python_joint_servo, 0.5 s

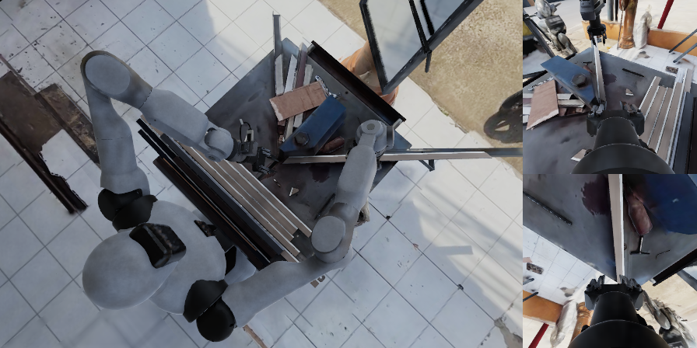R joints -138 -80 84 41 6 14 -74, 737 -221 87, 27 -28 -92, 72 69 0, 45. L joints 106 51 -61 -128 -117 9 -16, 437 26 95, 44 -49 -75, -76 -65 -2, 42. Camera 222 -126 1219, 13 15 -98, 74 -67 0
right.servo_j([-2.408, -1.402, 1.468, 0.709, 0.111, 0.239, -1.291])
right.gripper.move(0.045)
left.servo_j([1.853, 0.896, -1.072, -2.232, -2.038, 0.150, -0.279])
left.gripper.move(0.042)

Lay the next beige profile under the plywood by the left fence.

right.gripper.move(0.044)
left.servo_j([1.699, 1.110, -0.616, -2.142, -1.659, -0.136, 0.201])
